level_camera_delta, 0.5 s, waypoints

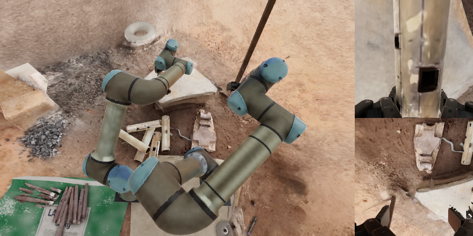R 294 677 538, 1 89 46, -100 -2 6, 87. L -109 1043 981, -27 96 12, -95 -24 -22, 61. Camera 1287, 0 87 50, 100 -1 0

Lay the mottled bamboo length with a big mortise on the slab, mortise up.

L499512500500500500460
